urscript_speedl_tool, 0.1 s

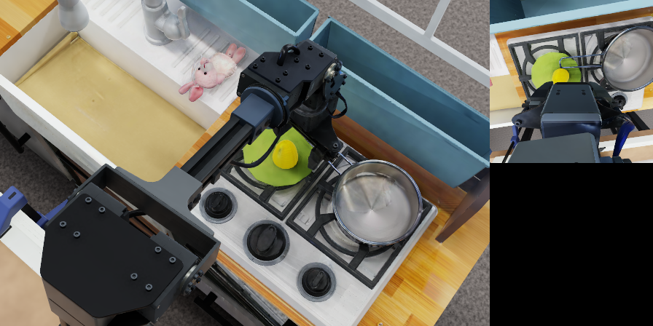R 66 653 292, 1 100 -5, 68 -4 -74, 51. Camera 753, 0 93 38, 100 0 0

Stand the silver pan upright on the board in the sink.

speedl(in_tool([0.024, 0.132, 0.011, 0.01, 0.02, 0.22]), a=5)
rq_move(19)
